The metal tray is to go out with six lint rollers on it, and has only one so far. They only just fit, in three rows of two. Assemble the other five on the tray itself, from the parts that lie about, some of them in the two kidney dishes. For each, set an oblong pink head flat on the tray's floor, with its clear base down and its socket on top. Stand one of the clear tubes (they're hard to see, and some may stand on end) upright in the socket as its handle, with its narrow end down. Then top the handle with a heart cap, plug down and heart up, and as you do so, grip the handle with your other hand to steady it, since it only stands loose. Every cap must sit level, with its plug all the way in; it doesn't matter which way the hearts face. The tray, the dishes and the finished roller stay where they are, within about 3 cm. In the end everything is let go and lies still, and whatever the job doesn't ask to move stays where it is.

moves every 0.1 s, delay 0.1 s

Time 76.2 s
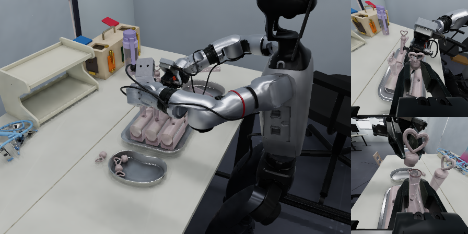C536 R483649475449517415414500551020e547626524 L485637476522539589597483483020e513615412

R501497500 L506515481504502504490
R501490500 L507517479505502505490
R503487502504500494490 L509520475506503506490
R503485502506500491490 L511523471506503507490
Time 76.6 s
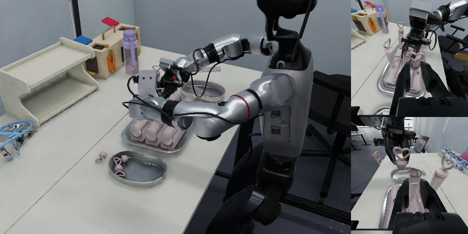C536 R483650476450522416414502551020e547624524 L487644469523537590597487481020e516618407

R501477500506500491490 L511521470505503508490
R501478498505500490490 L511518473505503508490
R500483499502501494490 L508511479504502507490
R498486498 L505508484503501505490
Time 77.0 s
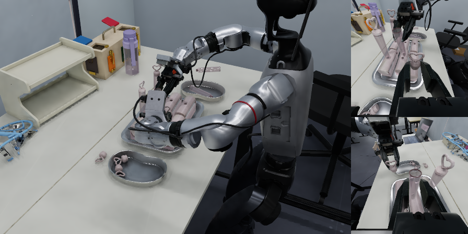C536 R485648477455538419415509552020e547617526 L491652459525534591597495476020e520621402

R495490496497500503490 L501502491502500503490
R493491495497500504490 L499500496
R492492495497500505490 L499500498
R492491496497500505490
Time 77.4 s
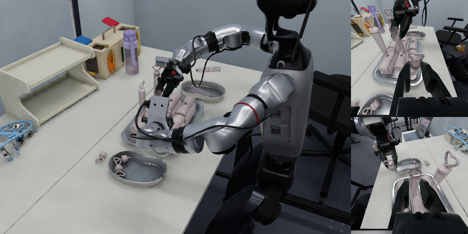C536 R485650476456540420416512552020e546617525 L492653457524533591597499474020e521622401

R493490497498499505490
R493490497498500505490
R495490498498500505490
R495490498498500504490
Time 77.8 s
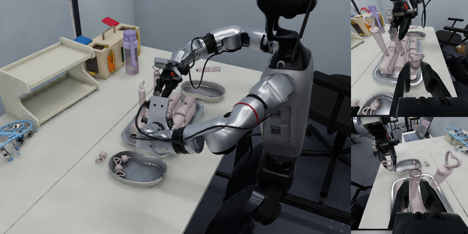C536 R484650476456539419415512552020e545618524 L492653456524533591597499475020e521622401

R496490498498500504490
R496490499498500504490
R497490499498500504490
R497490498498500504490
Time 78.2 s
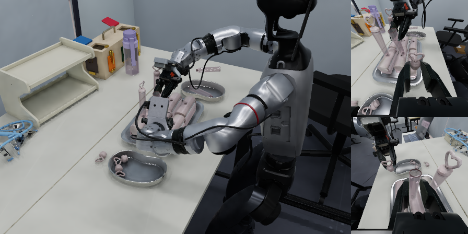C536 R484650476456539419415511552020e545618524 L492653456524533591597499475020e521622401

R497490498499500503490
R497491499
R498493499
R499495499
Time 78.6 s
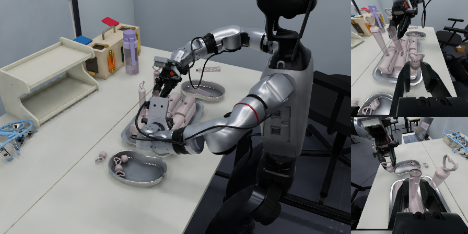C536 R483649476455538419415510552020e545618524 L492653456524533591597499475020e521622401

R499496499
R499497499
hold
hold
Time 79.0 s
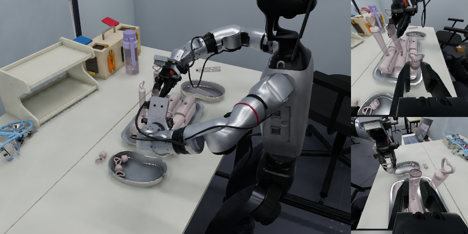C536 R483648476455537419415509552020e545617524 L492653456524533591597499475020e521622401

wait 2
R503498501
R506496502
R508496502501500500490
R508496501
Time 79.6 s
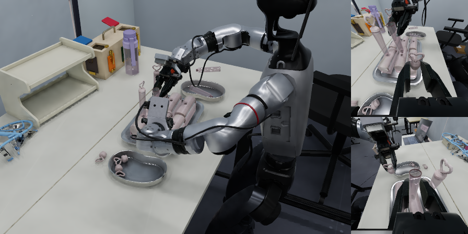C536 R484647476454537419415509552020e546617525 L492653456524533591597499475020e521622401

R507498500
R503502499
R499505499
R498506499
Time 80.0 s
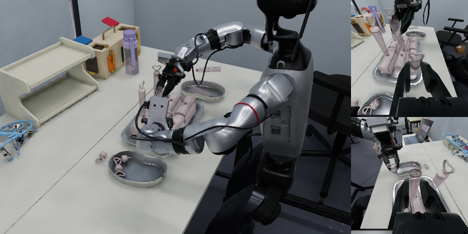C536 R486646476455537419415509552020e547615526 L492653456524533591597499475020e521622401

R498506500
R499505501
R500505502
R500505502
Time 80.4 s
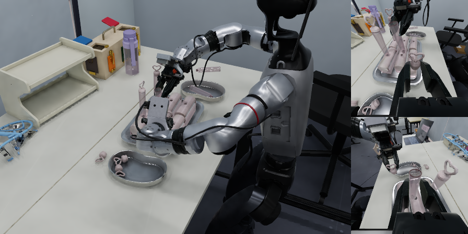C536 R485646475454537419415509552020e546616525 L492653456524533591597499475020e521622401

R500504502
R500503502
R501502501
hold
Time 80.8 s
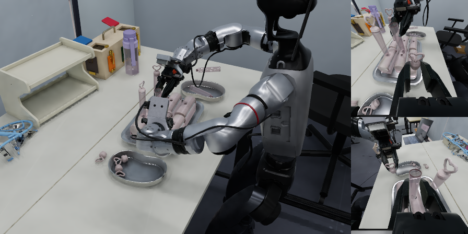C536 R485647475454537419415509552020e547616526 L492653456524533591597499475020e521622401

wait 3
R500500502
R501500503500500499490
R501500504
R501501504499500498490
R499502501
